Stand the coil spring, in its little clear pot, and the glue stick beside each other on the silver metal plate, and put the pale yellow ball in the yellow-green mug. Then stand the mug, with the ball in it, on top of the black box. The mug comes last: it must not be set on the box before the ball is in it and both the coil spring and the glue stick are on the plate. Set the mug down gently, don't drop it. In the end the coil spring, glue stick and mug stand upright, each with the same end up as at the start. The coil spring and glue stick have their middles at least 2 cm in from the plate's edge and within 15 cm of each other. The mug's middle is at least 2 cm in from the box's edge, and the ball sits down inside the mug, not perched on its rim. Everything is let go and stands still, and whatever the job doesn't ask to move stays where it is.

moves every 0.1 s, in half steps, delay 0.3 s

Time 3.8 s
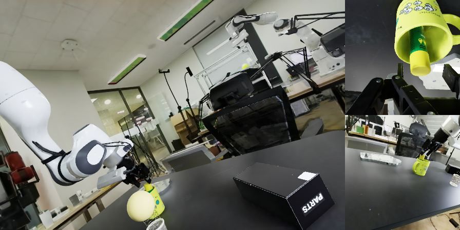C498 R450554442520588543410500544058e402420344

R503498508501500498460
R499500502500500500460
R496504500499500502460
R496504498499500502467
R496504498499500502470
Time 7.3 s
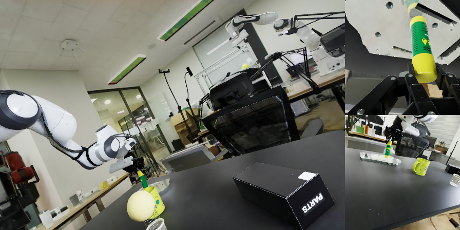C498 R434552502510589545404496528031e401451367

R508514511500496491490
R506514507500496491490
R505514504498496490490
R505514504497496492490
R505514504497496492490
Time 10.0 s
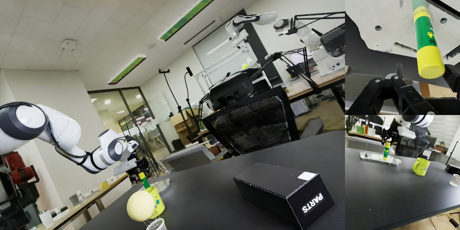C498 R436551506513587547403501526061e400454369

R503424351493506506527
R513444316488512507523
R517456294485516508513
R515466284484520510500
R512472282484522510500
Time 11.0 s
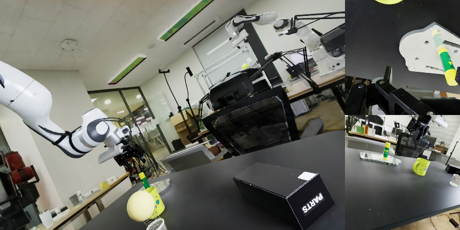C498 R446534459516594530409502542088e397419344

R508470300483526517500
R507470302485526517500
R507470307485526517500
R505472310487526518500
R506472313490524517500
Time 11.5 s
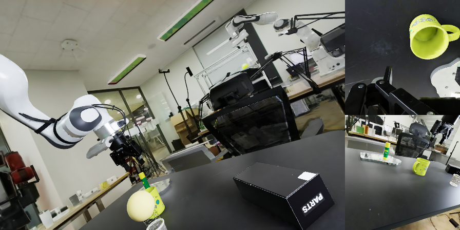C498 R453529423513598514418503557088e394407326

R506474317492522518500
R507478320492520516500
R505492339496514514500
R504506356498508510500
R497528403501502507500
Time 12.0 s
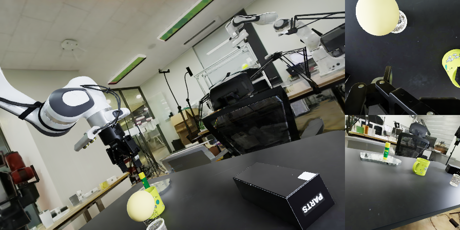C498 R459526389505600501430503571088e389402310

R492544441
R489536477504494502500
R492524498505492498500
R499514506505492498500
R502508510506492496500
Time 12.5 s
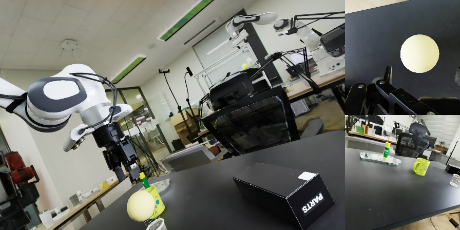C498 R460529369499600497435501576088e387400301

R504506511506492496500
R504506511506494496500
R501506507505494498500
R499506506
R498504504
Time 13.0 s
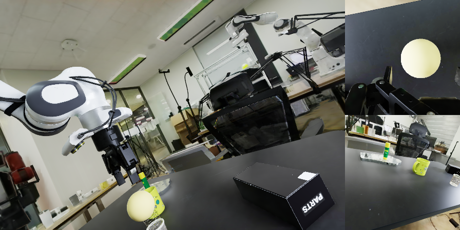C498 R460530369500600499433501574088e387400301

hold
hold
hold
hold
hold
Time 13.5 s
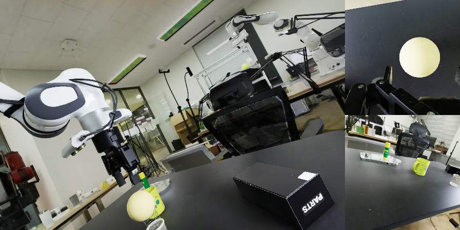C498 R460531370500600500432500573088e387400302

hold
R502520505
R504542511
R503564508
R502580505
R501578503
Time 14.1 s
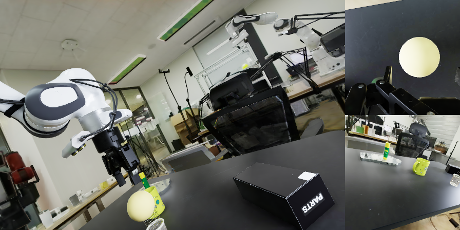C498 R460532370500600501432500573088e388401303

R501568503
R501544503
R500522504
R500508504
R502500505
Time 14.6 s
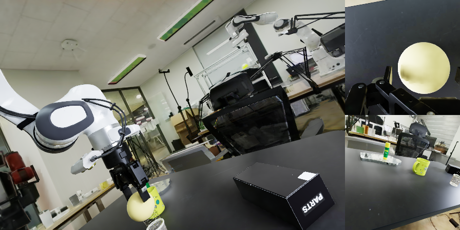C498 R460545370500600500432500573088e393402310

R502498505
R500498504
R500498504500500500460
R500498504500500500460
R500498504500500500460
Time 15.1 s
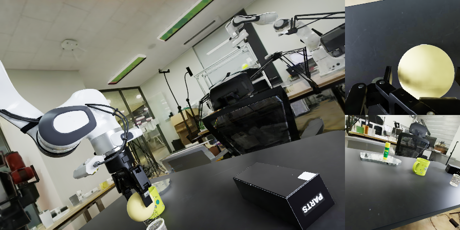C498 R460547370500600500432500573088e395403312

R500498504500500500460
R500498504500500500460
R498498504500500500460
R499498502500500500460
hold
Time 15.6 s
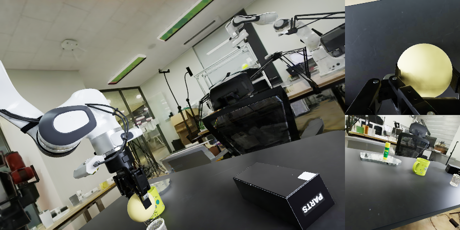C498 R460546370500600500432500573064e395403312

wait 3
R497480488
R493460477
R486442487
R477426498
R468436549497490501490
R462452595497480501490
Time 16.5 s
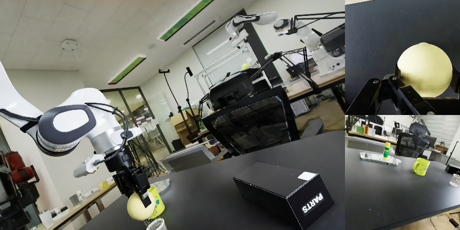C498 R460543371500600501432499573064e393403311

R461476641496474500490
R462498666494472499490
R469516680493472501490
R476526683493472501490
R481532686492474503490
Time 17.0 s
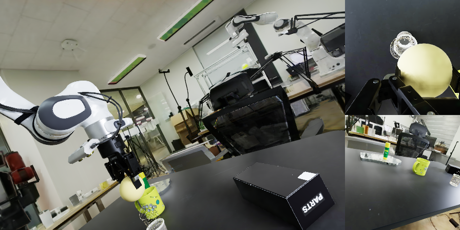C498 R453534392501600503422499562064e392404314

R485532687492474503490
R488544676494476504490
R491552666495480502490
R499566615495486502490
R506574571493492501490
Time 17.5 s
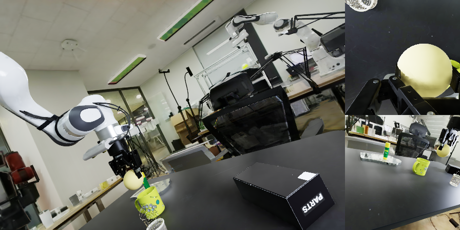C498 R446538425500600503412499547064e397412332

R512558530493496501490
R515534511
R514512504
R513498501
R510494498
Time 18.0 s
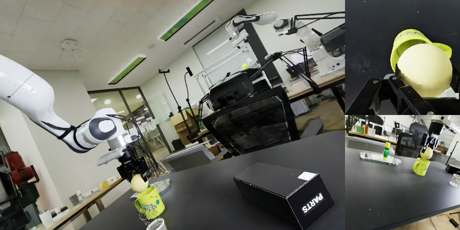C498 R445549437499600501410499544064e401420344

R509496495
R508500493
R506500492
R504502495
hold
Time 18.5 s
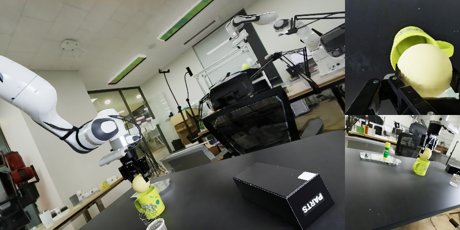C498 R446548438499600501410499543064e402421345

hold
hold
hold
hold
hold
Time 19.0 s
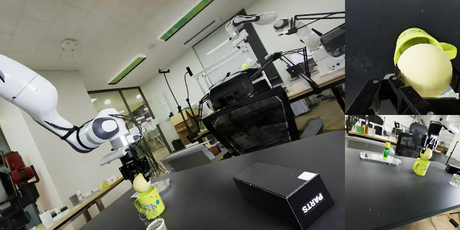C498 R447548437499600500410500543064e402422345

hold
R501514503
R503530504
R502542505
R504550506
R505552509
R506550511
R506536511504502495490
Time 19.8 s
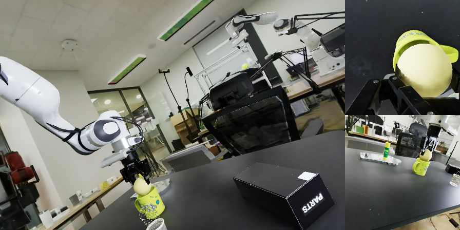C498 R446553437499600498410500543064e403423347

R506524511504502495490
R503514508504502497524
R502514505504502497524
R502514505504502497524
R502516505504502497515
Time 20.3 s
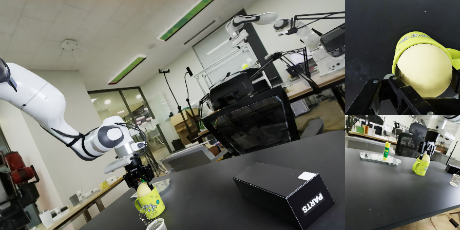C498 R447558437499600498409500542064e404426349

R503510508505502498506
R502506505
hold
hold
R497496496
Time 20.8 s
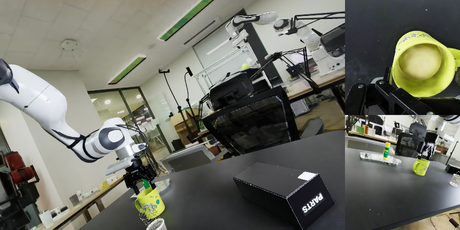C498 R447560438499600499409500542088e405427350

R497496496
R495496496
R496496494
R496474494
R498450495
R512426466495500502500
R522412433489500506500
R543418381464502516500
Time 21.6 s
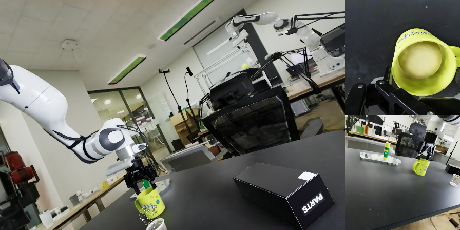C498 R448558439500600501410500543088e405425348

R560426345443500526500
R573442326430498536500
R582454331427496539500
R575478345437496535500
R568502360447496528500
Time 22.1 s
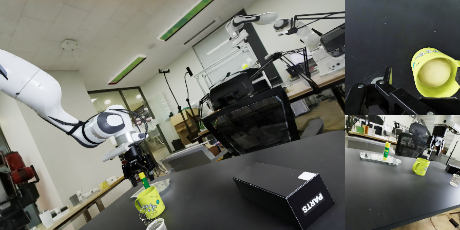C498 R454546419490597479411501546088e407422344

R541530398466494520500
R518542429481494513500
R503530466489492508500
R497512483495492506500
R498498495496492505500
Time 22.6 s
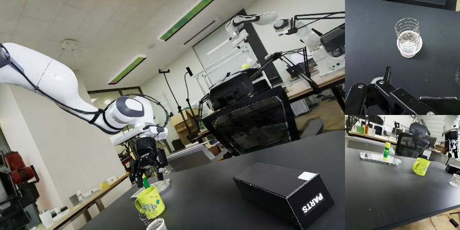C498 R465547392475584452412501548088e414427344

R501492498498492504500
R501492498498494504500
R500492500498494504500
R501492498498494504500
R501492498
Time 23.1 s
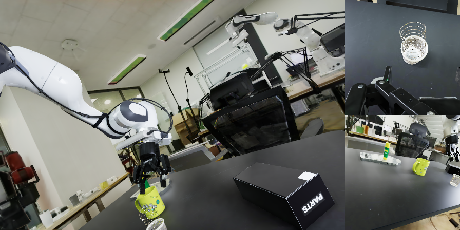C498 R464548391475583451411501547088e415429345

R503492499
R504496502
hold
hold
hold
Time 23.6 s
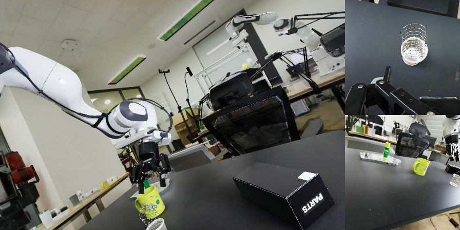C498 R464547390475583449410500544088e415429346

hold
R499504502
hold
hold
hold
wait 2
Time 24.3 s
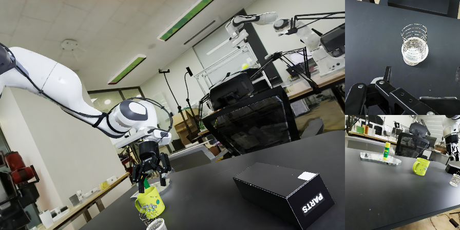C498 R464547390475582449410500544088e415429346

hold
R495518491
R493538481
R488558470
R485572462
R483578457
R480578453
R480574453
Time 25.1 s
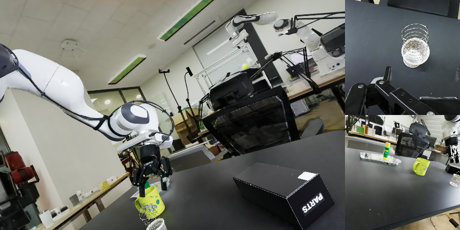C498 R463554387474581448410500544088e416430347

R480570453
R484558459
R486550465
R491532476
R495520482504500495500
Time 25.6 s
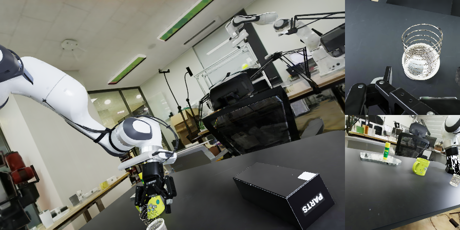C498 R459567380473581448410499544088e417432348

R499510488504500495500
R500506491504500495500
R502504492504500495460
R502504492504500495460
R502504492504500495460
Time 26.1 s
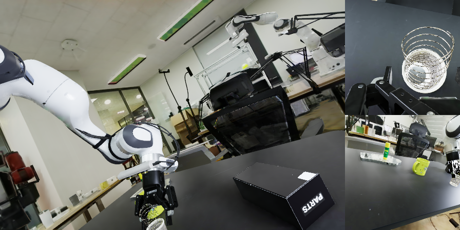C498 R458570378473581448410499544088e417433348

R502504492504500495460
R500502491504502497460
R499498493502502496460
R498498495501502498460
R497498496501500498460
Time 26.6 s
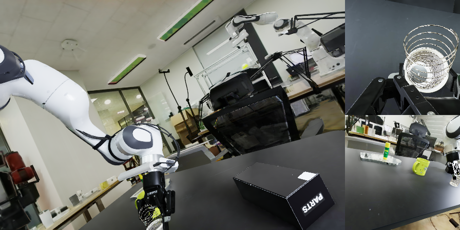C498 R459570378474582449410499544055e417432347

R496498500
R496498503
R496498505
R497498505
R498476504
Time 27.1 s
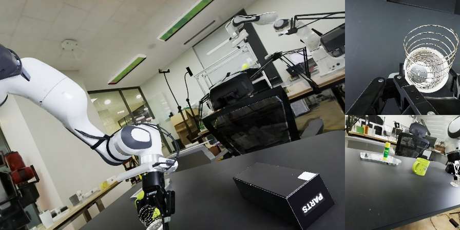C498 R459570377475583449410500544055e417431346

R498452504
R499410515
R496374527
R493358563496504503490
R489356599496508503490
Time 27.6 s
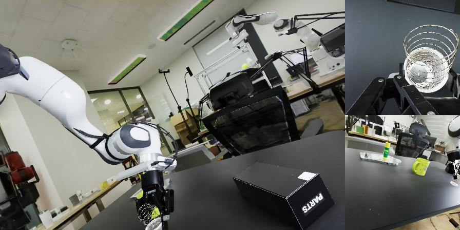C498 R459565378476583450410500544055e415428345

R487382626496536503490
R482412642498562504490
R481442648499582506490
R487466651498590510490
R491482655498592510490
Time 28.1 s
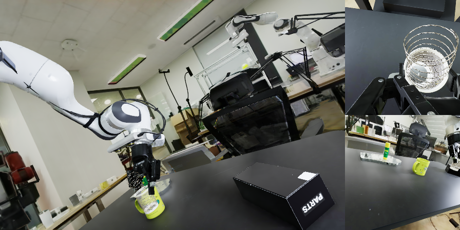C498 R457542393471584454417502556055e413425343

R495488657498592510490
R492490662498592510490
R490488668498592510490
R488488671499592511490
R491490675501592507490
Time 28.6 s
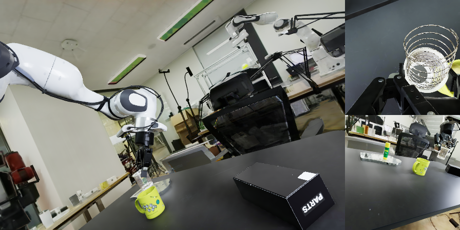C498 R455536419451585480463500593055e417431347

R489496674502592505490
R486500672500592504490
R481508668500592504490
R479514662502592505490
R479530658502592505490
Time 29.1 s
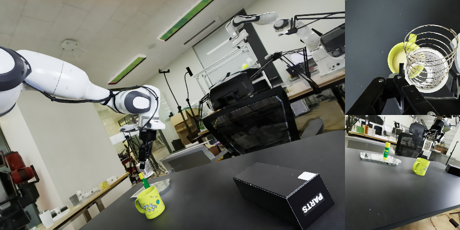C498 R455533447447584513523500597055e418436350

R480542652502592505490
R480574645500566504490
R479602643500540504490
R486632619500518504490
R496650602503508504490
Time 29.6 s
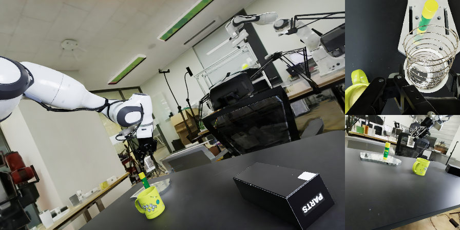C498 R452537476464584541574499567055e413443357

R501638573
R500614555
R497578545505498503490
R493548539507498503490
R490534535507498503490
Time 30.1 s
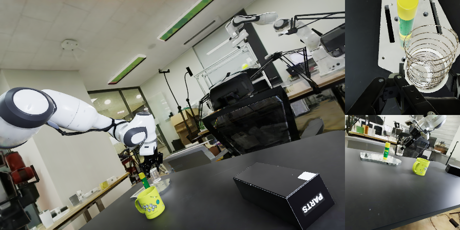C498 R452560486466584542579501562055e413458365

R488534530506498505490
R485528526506498505490
R484524524505496504490
R484516524505496504490
R483514523505496504490
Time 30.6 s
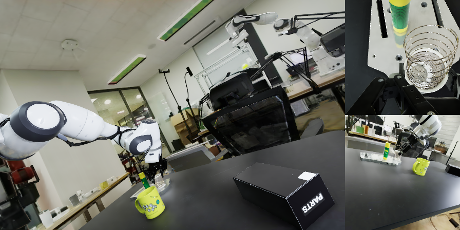C498 R453565488466584542579500562055e414466366

R482516520505496504490
R481514517505496504490
R482514516
R484514510
R487512505
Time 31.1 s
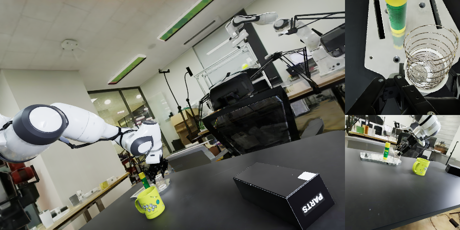C498 R453565490466583544579500561055e415468367

R488512501
R489512499
R489512499
R489512499
R496508500498496499514
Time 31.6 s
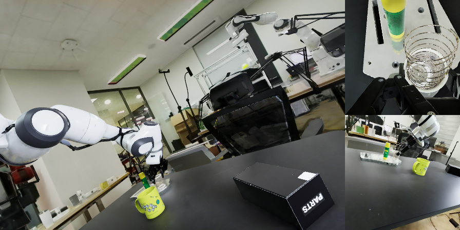C498 R452565491465582545579500561055e415470367

R500502500
R501502498498496499533
R503500499499496497526
R503494499499496497516
R503490499499496497506
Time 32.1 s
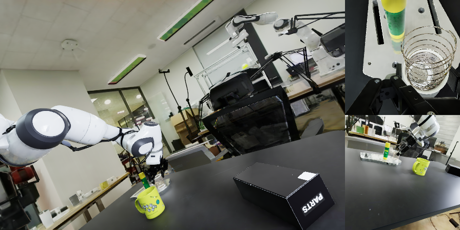C498 R452566491465582545579501561072e415470367

R503490499
R503490499
R502492496
R502496496
hold
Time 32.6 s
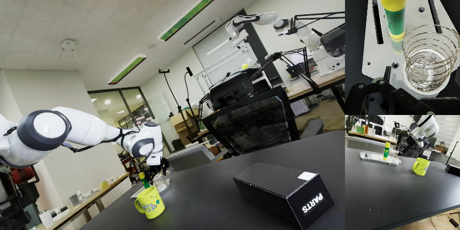C498 R452566491464582545579501562088e415471367

hold
hold
R509480486
R518458475
R534422456
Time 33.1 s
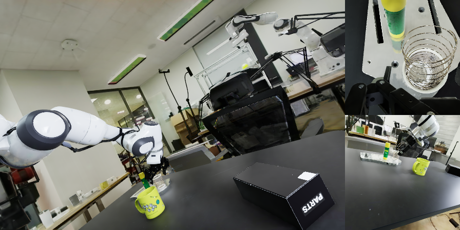C498 R452566491465583544578500562088e415470367

R540392437
R538384419
R529388405
R509416392493480501460
R489444382488462497460
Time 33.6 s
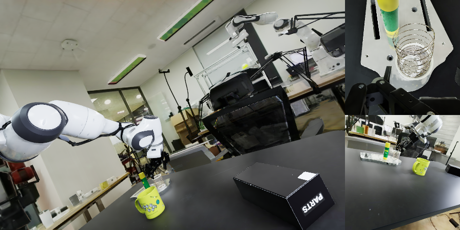C498 R460553487466583545578498562088e416462364

R479470389485440489460
R475486402483424483460
R477492416485414480462
R483494428487410476472
R489494438492408474483
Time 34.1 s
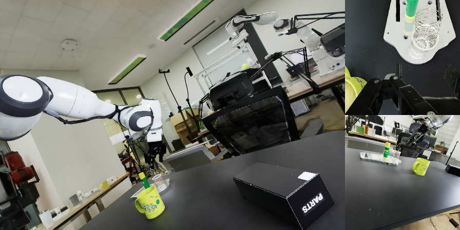C498 R461543469460588527555500583047e417450360

R494496442495408473493
R493498444498408471500
R490496440500406471500
R489492435505406471500
R487490430508406473500
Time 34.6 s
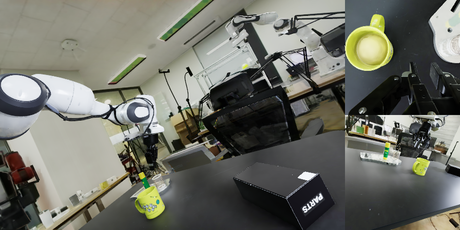C498 R459543458466594502507500600024e416448359

R486490427513406473500
R483492423515404474500
R477494421518404475500
R473496421521402479500
R466504413520416485500
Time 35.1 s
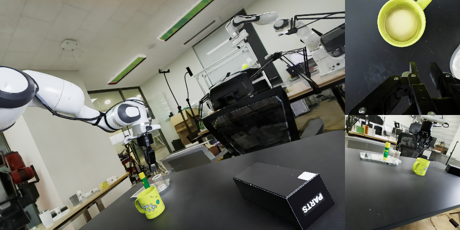C498 R460543449488599491445501584024e409438356

R463512405519430489500
R463526419514456493500
R468538436511474496500
R474528461508484497500
R478516481506490496500
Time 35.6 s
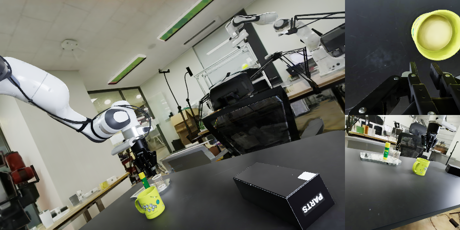C498 R459547436498600497416501554024e405426349

R483500494506492496500
R485492499508494497500
R486488502507494499500
R487488500507494499500
R487490499505494498500
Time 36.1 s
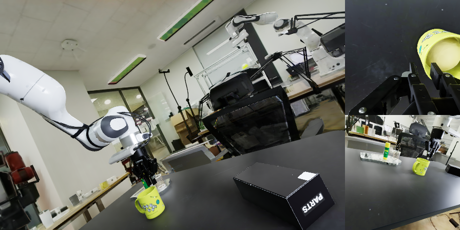C498 R457551432499600497414501551024e405424346

R493494497
R497498496
hold
hold
R503502504
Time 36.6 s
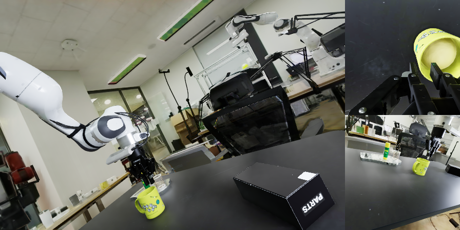C498 R455550432500600500413500549024e405422345

R503502504
R502502505
R502502505
R502502505
R502502505
R502502505
R502502505
R502502505
R501502503
R501504503
R501504503
R501504503
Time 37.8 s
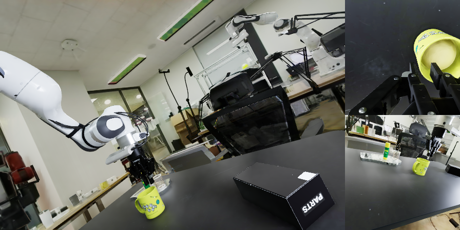C498 R456549432500600500413500549024e405422344

hold
hold
hold
hold
hold
R500516500
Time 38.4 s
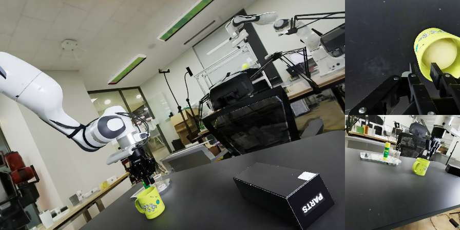C498 R456550432500600500413500549024e405423345

R500536500
R501554503
R504566506
R505562509
R505554509
R505534509
R503518508
